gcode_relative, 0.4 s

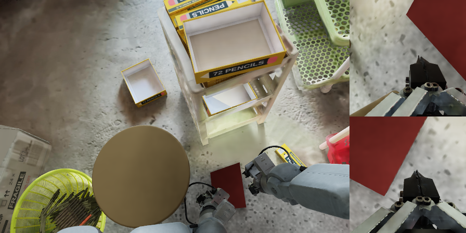R 399 -129 64, 5 19 -98, 57 -81 -13, 0. L 367 39 63, 48 9 -87, -55 -74 -38, 0. Camera 301 3 1071, 35 17 -92, 6 -99 -16

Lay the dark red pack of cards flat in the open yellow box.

T1 G91 G1 X3.2 Y6.8 Z-27.6 A0.0 B-0.1 C0.0 S0.0
T2 G91 G1 X4.2 Y2.5 Z-26.9
